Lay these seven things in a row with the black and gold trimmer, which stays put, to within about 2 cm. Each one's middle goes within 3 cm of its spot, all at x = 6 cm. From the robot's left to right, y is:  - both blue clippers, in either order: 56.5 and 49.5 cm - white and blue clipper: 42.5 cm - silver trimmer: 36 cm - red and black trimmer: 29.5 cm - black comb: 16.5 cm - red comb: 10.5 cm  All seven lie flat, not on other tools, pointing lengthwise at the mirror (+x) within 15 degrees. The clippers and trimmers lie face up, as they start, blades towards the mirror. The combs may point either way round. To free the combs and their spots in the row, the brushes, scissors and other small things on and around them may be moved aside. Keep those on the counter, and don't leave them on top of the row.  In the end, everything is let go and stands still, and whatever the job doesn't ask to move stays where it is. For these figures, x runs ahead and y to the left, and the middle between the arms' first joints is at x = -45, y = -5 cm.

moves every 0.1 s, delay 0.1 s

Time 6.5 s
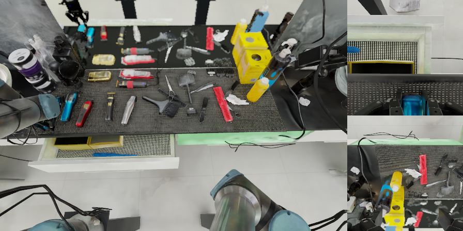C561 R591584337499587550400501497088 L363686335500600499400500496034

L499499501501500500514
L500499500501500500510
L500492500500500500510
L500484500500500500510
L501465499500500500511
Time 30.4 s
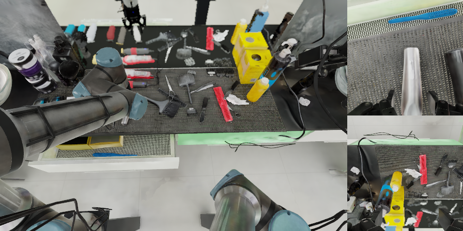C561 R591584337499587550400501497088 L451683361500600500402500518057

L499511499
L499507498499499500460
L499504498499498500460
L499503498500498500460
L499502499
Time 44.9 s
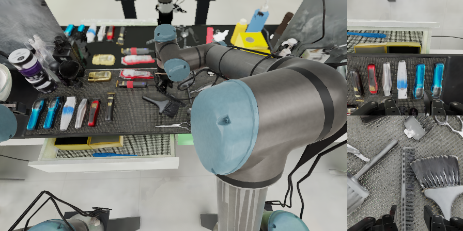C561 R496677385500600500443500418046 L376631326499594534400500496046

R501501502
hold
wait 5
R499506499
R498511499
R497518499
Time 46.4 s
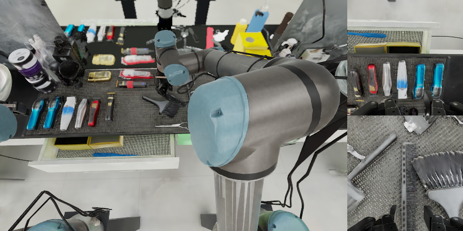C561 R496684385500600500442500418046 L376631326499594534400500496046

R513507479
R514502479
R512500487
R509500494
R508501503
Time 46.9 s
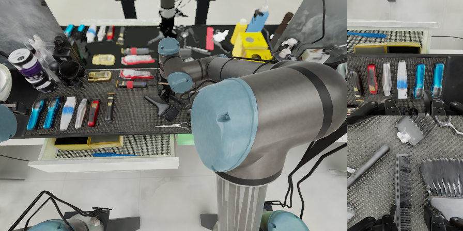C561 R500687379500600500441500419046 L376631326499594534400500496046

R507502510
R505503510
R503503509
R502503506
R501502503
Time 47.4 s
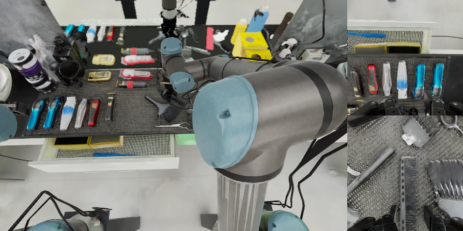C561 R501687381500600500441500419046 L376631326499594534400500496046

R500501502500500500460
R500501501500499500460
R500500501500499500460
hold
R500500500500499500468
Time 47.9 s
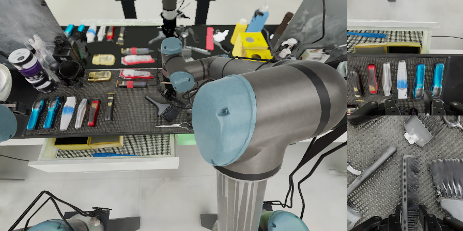C561 R501688382500600500442500419029 L376631326499594534400500496046

R500501500500500500475
R500501500500500500475
R500495500500500500475
R500490500
R499476499
R497463499500502500490
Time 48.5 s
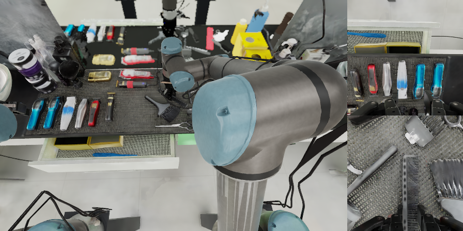C561 R501687382500600500442500418026 L376631326499594534400500496046

R474456491500511500490
R451455482500520500490
R424466473500532500490
R406476466501542500490
R394485461501550500490
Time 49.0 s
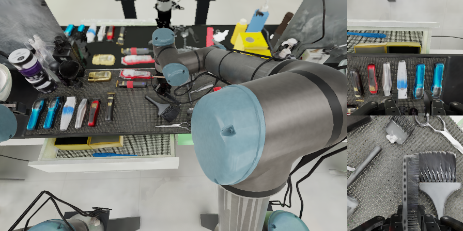C561 R489675378500600500428500430026 L376631326499594534400500496046

R388493458500554500490
R386499457500554500490
R385503457500552500490
R403516463500542500490
R421529470500533500490
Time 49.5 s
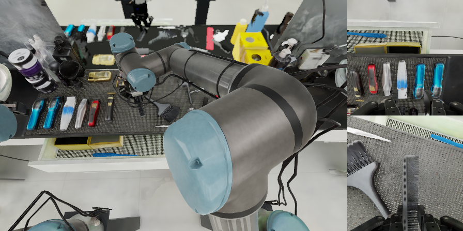C561 R456675366500600500403500477026 L376631326499594534400500496046

R448535479500522500490
R468537487500513500490
R483531492500507500490
R491525496500503500490
R496516497
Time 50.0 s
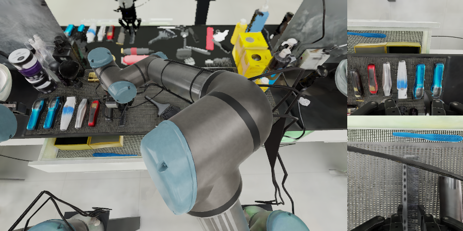C561 R444684361500600500400500495026 L376631326499594534400500496046

R498511498
R499506498
R499503498
R499501498
hold
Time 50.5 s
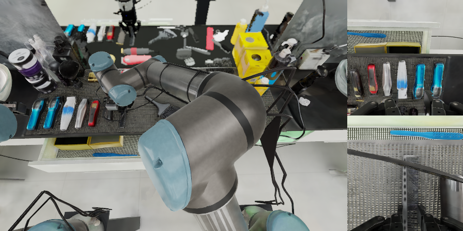C561 R444687361500600500400500496026 L376631326499594534400500496046

hold
hold
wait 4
R500499501500500500514
R500499501500500500510
R500491501500500500510
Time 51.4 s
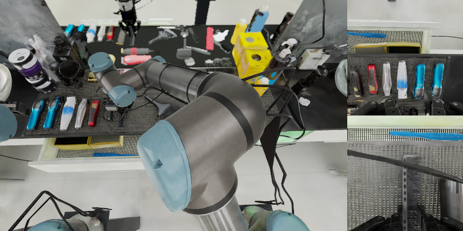C561 R443687360501600500400501496026 L376631326499594534400500496046

R500482501500500500510
R502460501500500501505
R503440501
R529440500
R554445499500499500500
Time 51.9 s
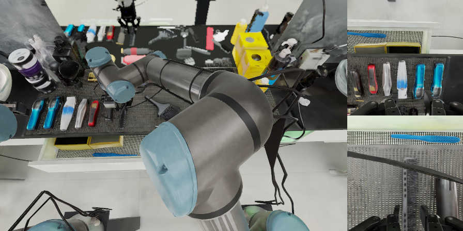C561 R444678360500600499400500496036 L376631326499594534400500496046

R580462498500498500506
R598478497500497500506
R608490496500497500508
R613497496501496500508
R616501495501496500506
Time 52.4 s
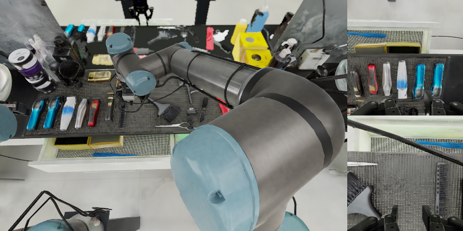C561 R470669360500600499400500493042 L376631326499594534400500496046

R617503495501496500505
R617503495500496500500
R617504495500496500500
R617504495500495500500
R617504495500495500500
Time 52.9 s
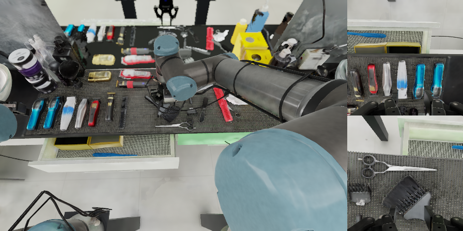C561 R501669360500600500401500489048 L376631326499594534400500496046

R617504495500495500500
R617504495500496500500
R617504494500496500500
R617504494500497500500
R608503494
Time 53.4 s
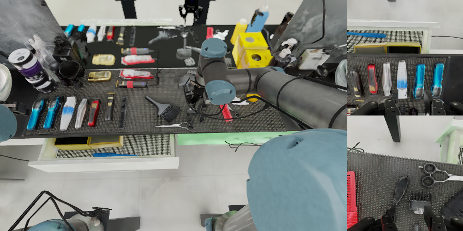C561 R540671359500600500401500484048 L376631326499594534400500496046

R599503495500497500500
R579502496
R562502497
R541501498
R525501498
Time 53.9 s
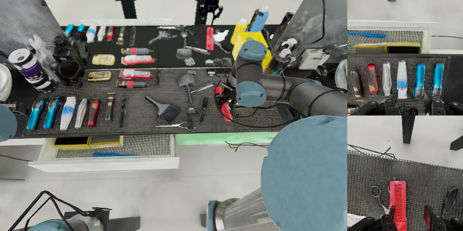C561 R565671358500600499402500482048 L376631326499594534400500496046

R514500499
R507500499
R504500500
R502500500
hold
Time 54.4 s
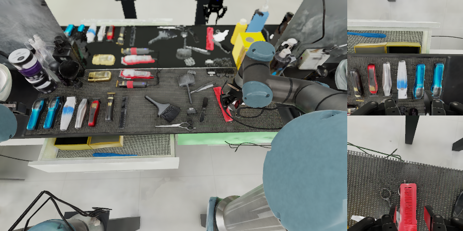C561 R568671358500600500402500482048 L376631326499594534400500496046

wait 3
R499508500
R499516500
R500529500500501500500
R500540500
R500541500
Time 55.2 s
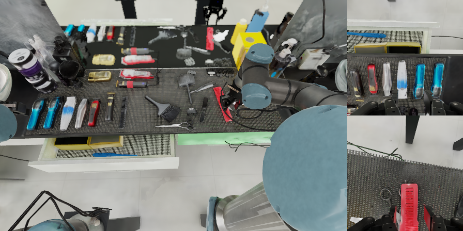C561 R568675358500600500402500482048 L376631326499594534400500496046

R499539500
R499531499
R499524499
R499517499
R499512499
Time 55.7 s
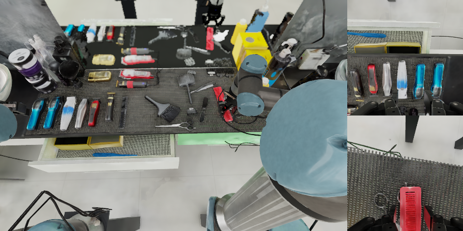C561 R568685358500600500402500483048 L376631326499594534400500496046

R499508500500500500460
R499505500500499500460
R500503500500499500460
R499502500
R499502499500499500465
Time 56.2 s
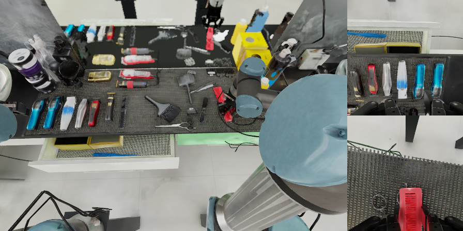C561 R568687358500600500402500482036 L376631326499594534400500496046

R499501499500500500465
R499501499500500500465
R499501499
R494500498
R488499497
R488494497
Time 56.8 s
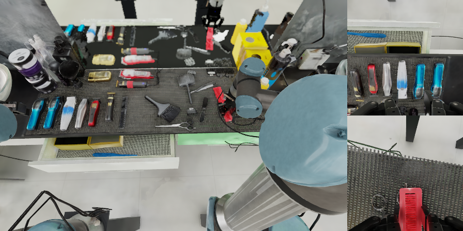C561 R568687358500600501402501482036 L376631326499594534400500496046

R489490497
R493478499
R496467500
R479457499
R462450497
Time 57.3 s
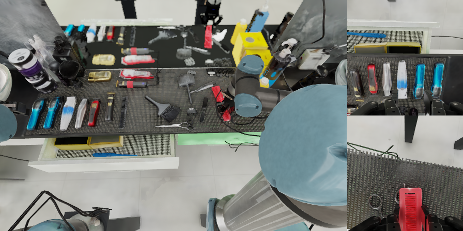C561 R565681357500600500402500482036 L376631326499594534400500496046

R436459494500502500490
R415470491
R400482489500504500490
R390490488500504500490
R386495487500505500490
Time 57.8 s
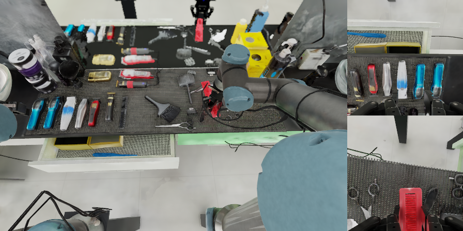C561 R543671355500600500401500484036 L376631326499594534400500496046

R384498487500505500490
R383500487500505500490
R382500486500505500490
R382500486500505500490
R382500486500505500490
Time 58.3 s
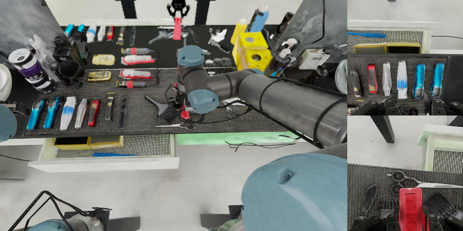C561 R509671351500600500401500489036 L376631326499594534400500496046

R382500486500505500490
R382501486500505500490
R385507486499505500490
R389514486499504500490
R414527489499503500490
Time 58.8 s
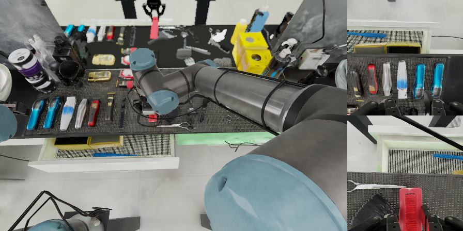C561 R478671348500600500400500494036 L376631326499594534400500496046

R438539491
R462541494
R479540497
R489532498
R494525499
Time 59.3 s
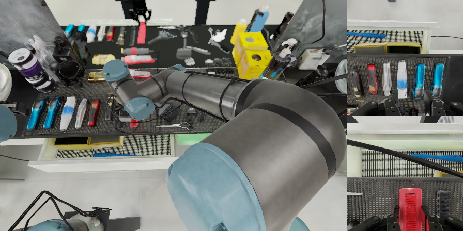C561 R459682345500600500400500496036 L376631326499594534400500496046

R497517499
R499511499
R499506499
R499504499
R499502499
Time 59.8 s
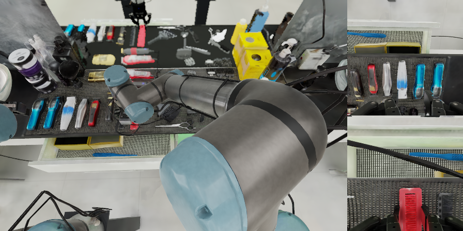C561 R459686345500600500400500496036 L376631326499594534400500496046

hold
hold
hold
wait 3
R500499500500500500514
R500499500501500500510
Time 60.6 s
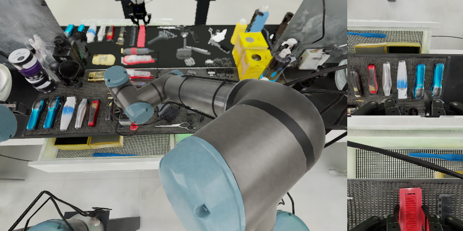C561 R459687345500600499400500496036 L376631326499594534400500496046

R500489500501500500510
R500480500501500500510
R502455500501500500506
R503433500
R527424495506500500500
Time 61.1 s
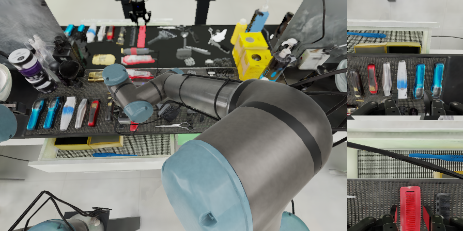C561 R459681345500600500400500496045 L376631326499594534400500496046

R550422491510500501500
R576432485515500501500
R595443481519500501500
R606451478521500501500
R612456476522500501500
